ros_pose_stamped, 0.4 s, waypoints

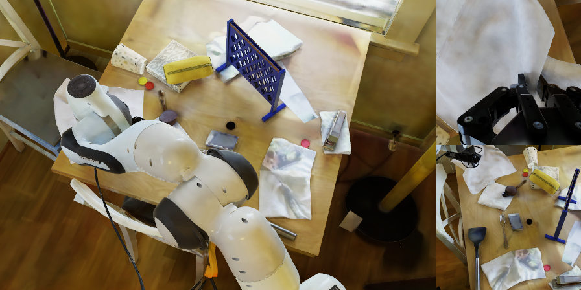R 564 520 132, 11 11 -99, -65 76 1, 17. Camera -84 164 1367, 45 0 -89, 0 -100 0
pose: {position: {x: 0.5636, y: 0.5201, z: 0.1323}, orientation: {x: -0.347, y: 0.935, z: 0.031, w: 0.070}}
gripper: {position: 0.0170}

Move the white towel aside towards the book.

pose: {position: {x: 0.5821, y: 0.5408, z: 0.1007}, orientation: {x: -0.359, y: 0.929, z: 0.033, w: 0.087}}
gripper: {position: 0.0002}
